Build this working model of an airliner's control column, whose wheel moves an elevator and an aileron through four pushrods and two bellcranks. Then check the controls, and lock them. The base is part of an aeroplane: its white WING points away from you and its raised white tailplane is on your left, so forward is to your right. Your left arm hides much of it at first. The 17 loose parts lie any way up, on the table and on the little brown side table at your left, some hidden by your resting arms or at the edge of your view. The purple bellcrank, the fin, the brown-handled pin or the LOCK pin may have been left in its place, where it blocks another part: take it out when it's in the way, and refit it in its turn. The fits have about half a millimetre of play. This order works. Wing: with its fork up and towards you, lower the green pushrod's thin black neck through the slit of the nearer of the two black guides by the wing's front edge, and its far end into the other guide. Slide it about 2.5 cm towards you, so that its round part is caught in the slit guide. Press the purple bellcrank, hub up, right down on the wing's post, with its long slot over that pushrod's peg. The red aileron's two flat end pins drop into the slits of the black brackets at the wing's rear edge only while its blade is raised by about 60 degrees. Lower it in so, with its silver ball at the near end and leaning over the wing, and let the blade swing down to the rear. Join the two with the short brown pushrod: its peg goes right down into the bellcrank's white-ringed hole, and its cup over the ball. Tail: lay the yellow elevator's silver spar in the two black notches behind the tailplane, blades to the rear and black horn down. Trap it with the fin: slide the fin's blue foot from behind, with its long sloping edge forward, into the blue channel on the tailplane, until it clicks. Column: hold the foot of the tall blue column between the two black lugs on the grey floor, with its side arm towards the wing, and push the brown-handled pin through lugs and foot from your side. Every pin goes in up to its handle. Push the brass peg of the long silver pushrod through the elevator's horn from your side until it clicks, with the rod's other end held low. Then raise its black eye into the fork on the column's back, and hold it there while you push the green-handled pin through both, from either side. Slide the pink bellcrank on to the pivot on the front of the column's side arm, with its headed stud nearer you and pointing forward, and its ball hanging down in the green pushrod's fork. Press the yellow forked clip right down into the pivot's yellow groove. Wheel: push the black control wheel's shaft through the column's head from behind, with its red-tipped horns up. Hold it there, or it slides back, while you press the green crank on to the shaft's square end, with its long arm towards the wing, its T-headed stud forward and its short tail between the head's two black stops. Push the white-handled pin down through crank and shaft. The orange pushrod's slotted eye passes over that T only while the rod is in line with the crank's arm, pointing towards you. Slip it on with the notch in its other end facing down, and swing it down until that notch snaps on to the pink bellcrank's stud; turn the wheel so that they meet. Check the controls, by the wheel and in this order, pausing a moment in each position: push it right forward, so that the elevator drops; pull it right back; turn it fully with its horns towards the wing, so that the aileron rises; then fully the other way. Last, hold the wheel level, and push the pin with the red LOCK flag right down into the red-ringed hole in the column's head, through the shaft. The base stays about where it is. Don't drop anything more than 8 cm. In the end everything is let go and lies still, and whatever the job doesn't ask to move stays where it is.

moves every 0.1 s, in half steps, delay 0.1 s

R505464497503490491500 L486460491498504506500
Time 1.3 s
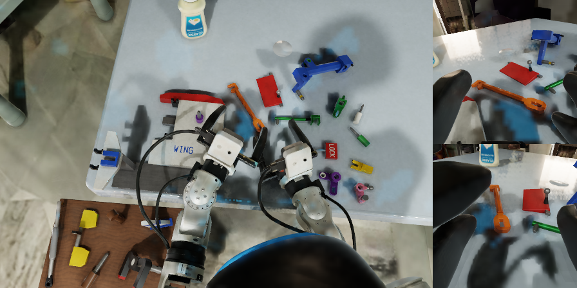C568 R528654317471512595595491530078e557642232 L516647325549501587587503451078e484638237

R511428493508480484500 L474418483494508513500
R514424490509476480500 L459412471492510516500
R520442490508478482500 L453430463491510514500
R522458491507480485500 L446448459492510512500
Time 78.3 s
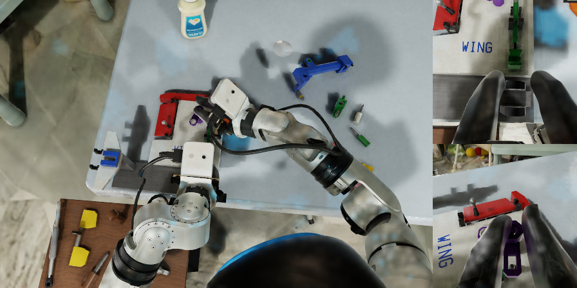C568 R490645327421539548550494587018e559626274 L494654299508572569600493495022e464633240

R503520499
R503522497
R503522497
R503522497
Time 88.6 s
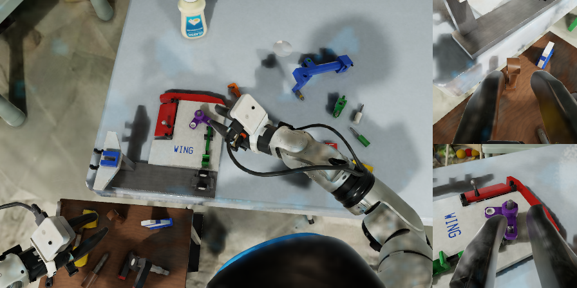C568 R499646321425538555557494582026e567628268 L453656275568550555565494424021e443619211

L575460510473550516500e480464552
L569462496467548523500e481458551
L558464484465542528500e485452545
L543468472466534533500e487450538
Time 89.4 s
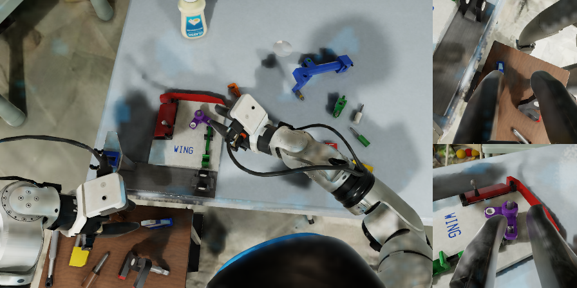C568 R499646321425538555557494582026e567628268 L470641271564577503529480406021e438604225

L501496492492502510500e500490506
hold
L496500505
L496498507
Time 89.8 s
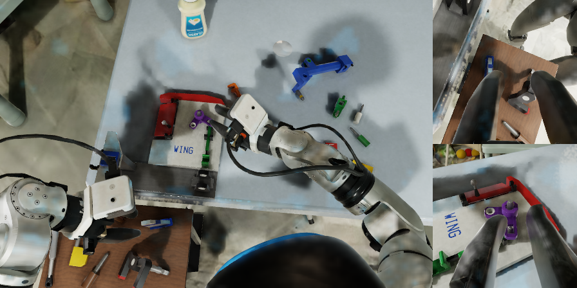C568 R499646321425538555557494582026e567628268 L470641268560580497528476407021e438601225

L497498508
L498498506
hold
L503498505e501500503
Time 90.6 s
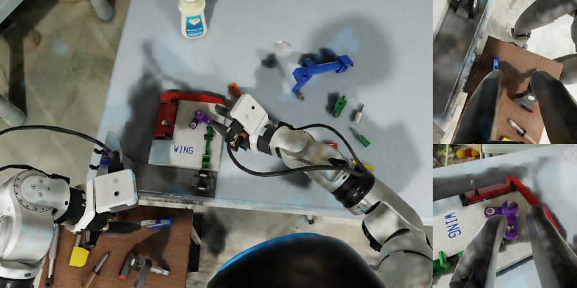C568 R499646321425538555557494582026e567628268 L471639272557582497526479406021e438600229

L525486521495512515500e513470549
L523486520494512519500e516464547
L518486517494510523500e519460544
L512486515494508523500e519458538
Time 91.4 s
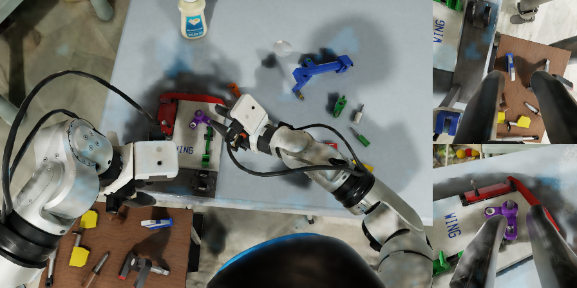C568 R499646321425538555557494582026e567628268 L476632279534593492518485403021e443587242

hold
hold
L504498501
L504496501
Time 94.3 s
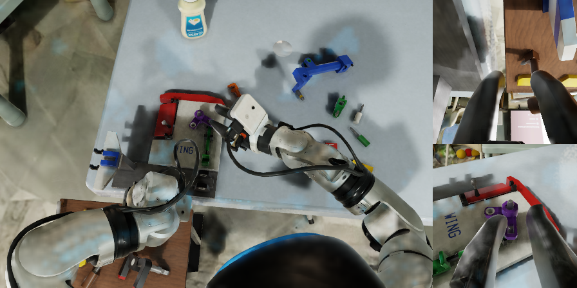C568 R499646321425538555557494582026e567628268 L456665281456590504494502400021e453599254

hold
L513488500501504498512
L525476500500508494512
L546448496499520489507
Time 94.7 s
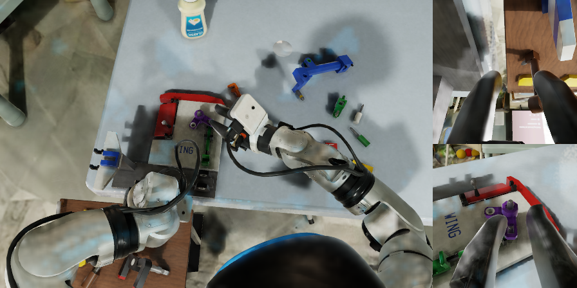C568 R499646321425538555557494582026e567628268 L458664281457590506491503400032e453597254

L560428491498530487500
L565414477498548489500
L559410469497560491500
L527436477497560495500
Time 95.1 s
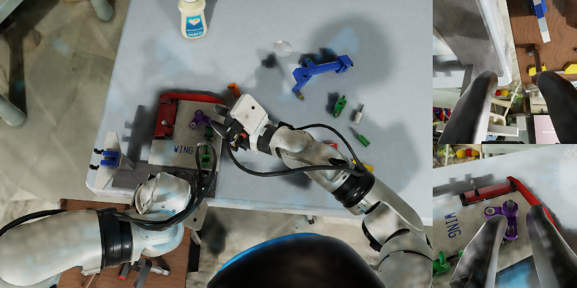C568 R499646321425538555557494582026e567628268 L466651281465592515472505404033e451589253

L501466492497554497500e472450451
L474496502494542498500e469470447
L461516502491534497500
L450532492485526493500
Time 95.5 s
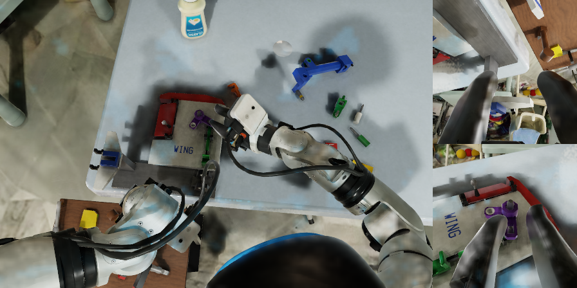C568 R499646321425538555557494582026e567628268 L465644281472593525446506416033e446581244

L445534488485524493500
L450532479486520491500
L456530475486516491500
L472522478488510492500
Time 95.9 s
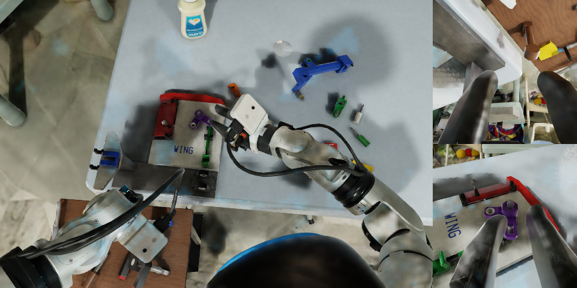C568 R499646321425538555557494582026e567628268 L456649278480596521436503423033e441581235

L484516484491506495500
L494508492494504498500
L497506495
L499504497
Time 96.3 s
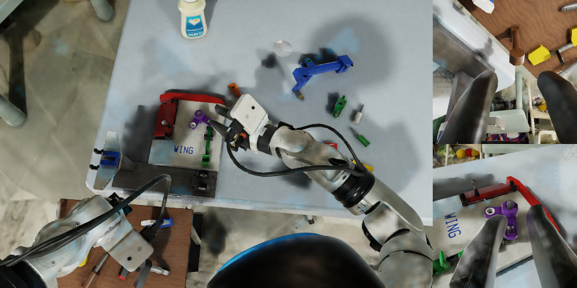C568 R499646321425538555557494582026e567628268 L453651276483597518433502426033e440582232

hold
hold
L498508499
L497514501
L497516503501498498500
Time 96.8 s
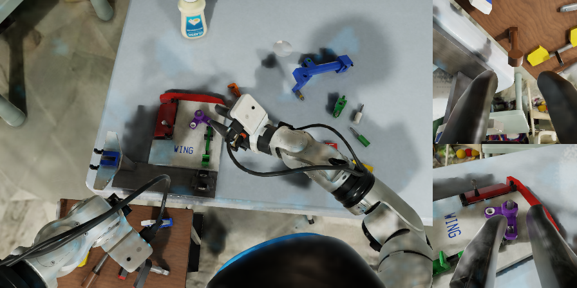C568 R499646321425538555557494582026e567628268 L453652275483597517433501426033e440582232

L497516503
L497516503
L498516506
L498516506
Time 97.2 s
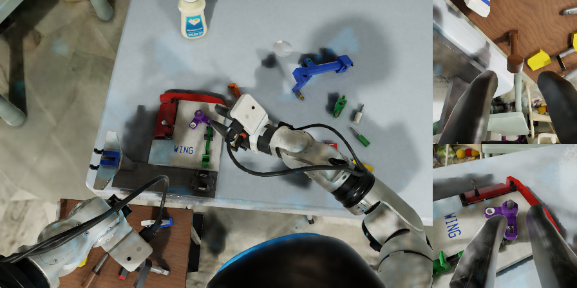C568 R499646321425538555557494582026e567628268 L452655276484597517433502426033e440583233

L496516505
L497516503
L496516505500498500500
L496516505
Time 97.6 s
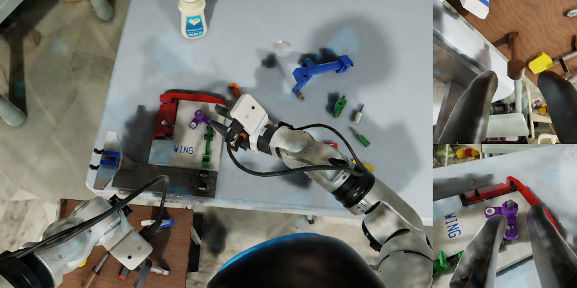C568 R499646321425538555557494582026e567628268 L452658276484597517433502425033e440584234

L496516505
L497516503
L497516503
L497514503
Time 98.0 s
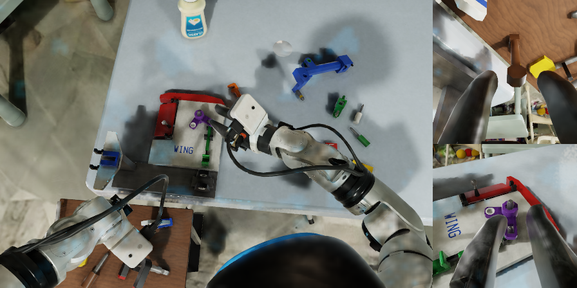C568 R499646321425538555557494582026e567628268 L451661277484597517434502425033e440586235

L498510506
L499506504
hold
hold
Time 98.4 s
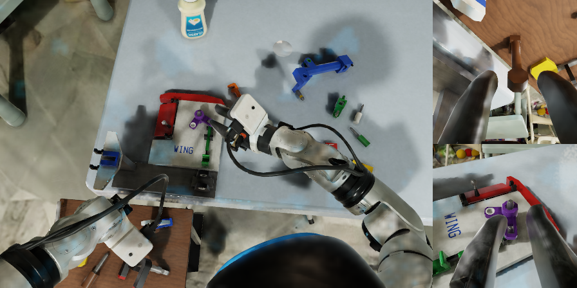C568 R499646321425538555557494582026e567628268 L451662277484597517434502425033e441586236

hold
L500500500500500500466
L500500500500500500466
L502500501500500500481
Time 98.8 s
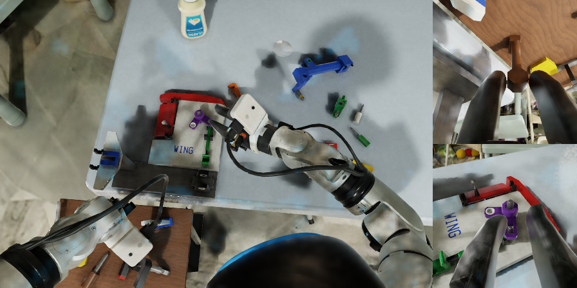C568 R499646321425538555557494582026e567628268 L451662277483597517434502425018e441586236

L500500500500500500484
L500500500500500500484
L500500500500500500484
L500488500
L500476500
L500466500
L503464499
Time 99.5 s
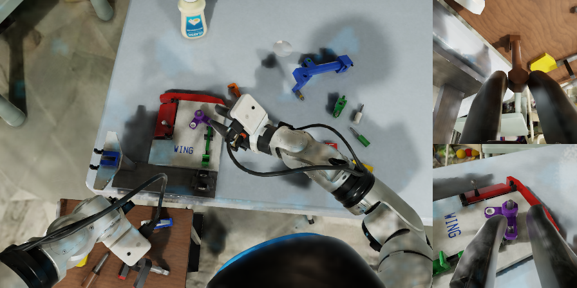C568 R499646321425538555557494582026e567628268 L450660278483597518434502425017e440586235

L504476499
L504488499
L504494501
L503494503
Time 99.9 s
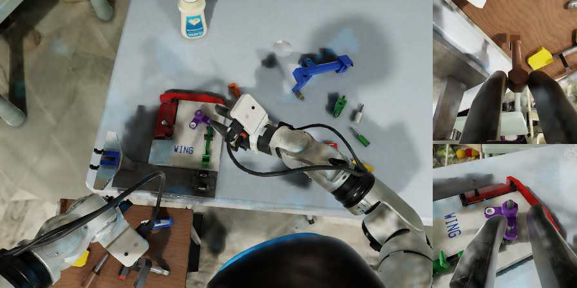C568 R499646321425538555557494582026e567628268 L450657277483597517434502425017e440584234

L503494503
L503494503
L501496503
hold
hold
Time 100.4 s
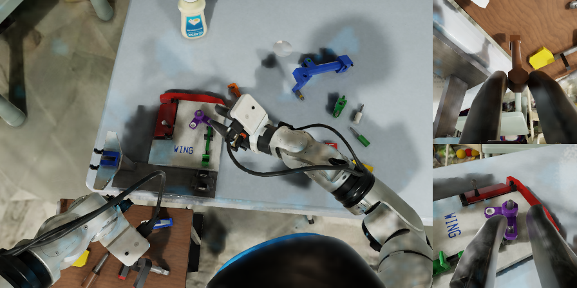C568 R499646321425538555557494582026e567628268 L451657277483597518434502425017e440583234

hold
R500500500501500498495 L503484499500496494490
R500500500500500500495 L505468497498492489490
L508446501497484478490
L511434504496478469490
L513428511494474460490
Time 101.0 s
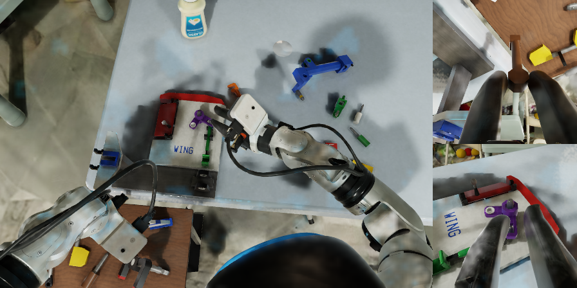C568 R499646321426538555557494582021e567628268 L451650278490598516439507421017e440581231

L516430514494472456490
L516432522495468452490
L514432526497466453490
L515436530497466453490
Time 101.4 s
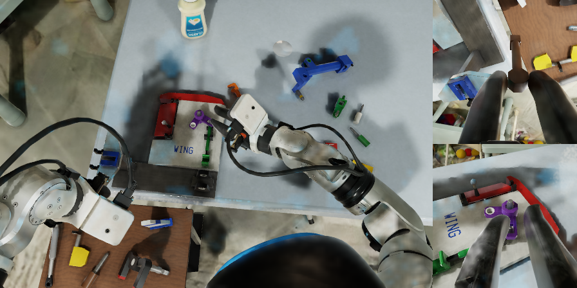C568 R499646321425538555557494582021e567628268 L454638280512598513458517411017e440579229

L518440534498468451490
L519444538496466448490
L518446540496464448490
R497496497507494498500 L521452543496460444490
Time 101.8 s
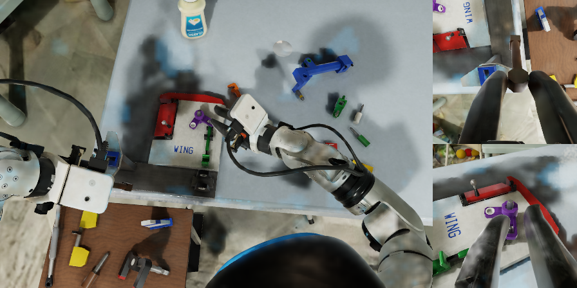C568 R499646321425538555557494582021e567628268 L457628285537592516483523404017e441579231

R496492494511488498500 L523456546496458442490
R480476478522474497500 L526470549495458439490
R467458466533466496500 L530480550496458442490
R451436450544456496500 L531498546498462449490
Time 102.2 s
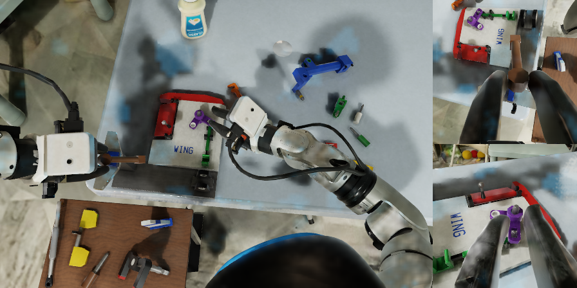C568 R497643319421535550549486586021e568627269 L462622293560576524514520403017e441581235

R442424440548450495500 L531512540498468457490
R440420435548448495500 L528518529498480470490
R440424433546450494500 L523516520500486481490
R450436443542456495500 L513508513501492490490
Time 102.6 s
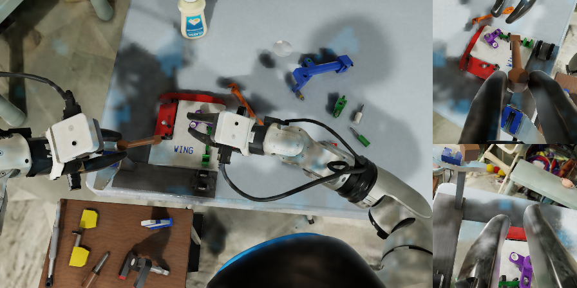C568 R487629309409524533522461589021e568623273 L468624299571562534535512407017e441584237

R460448451537460496500 L506504506502496494490
R474466466529468495500 L503500503
R480474477525474496500 L501498503
R489488490516484497500
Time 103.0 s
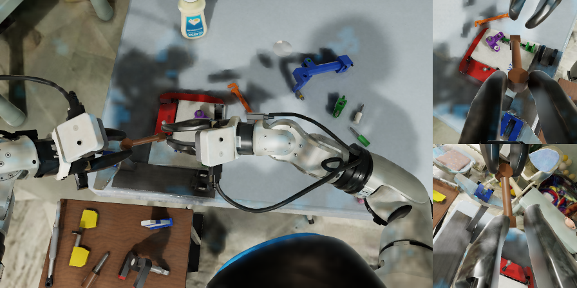C568 R480620299403520515500442581021e566619277 L469625300572560536537512408017e441585237

R496496499511490498500 L499496504
R499500502506496500500 L499498504
R499498504
R500498506
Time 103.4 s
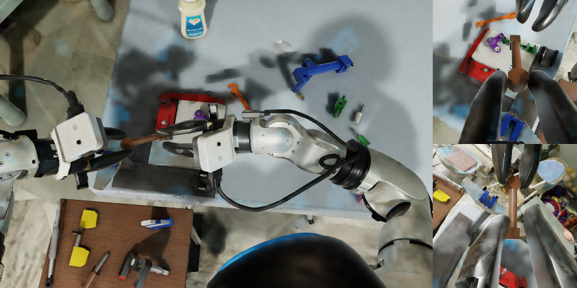C568 R480619298403520509494437577021e565618278 L469625300572559537537512408017e441585237

R500500506
R500500506
R501498504
hold
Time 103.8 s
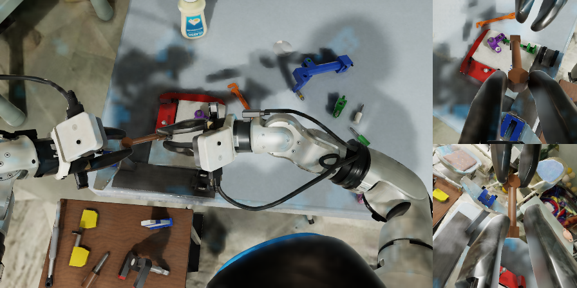C568 R480619298403521510494436577021e565618278 L469625300572559537538512408017e441585237

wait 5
R492502499
R483504501
R478508503499500502500
R479512506
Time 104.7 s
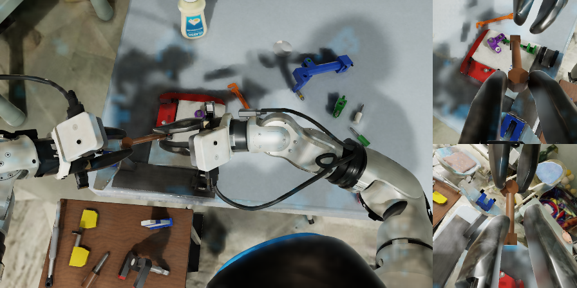C568 R478619298402519509495436577021e563618278 L469625300572559537537512408017e441585237

R480510504
R480508502
R487506502
R489508502
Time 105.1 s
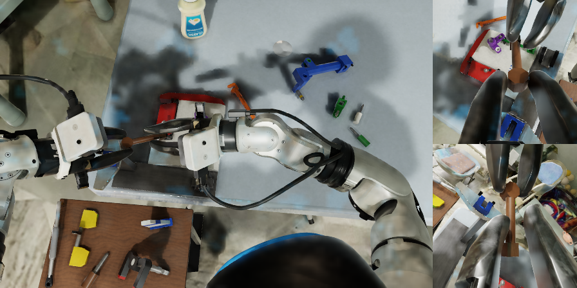C568 R474620299402519509495436577021e560619279 L469625300572559537537512408017e441585237

R487508502
R485506501
R485506501
R485506501499500502500
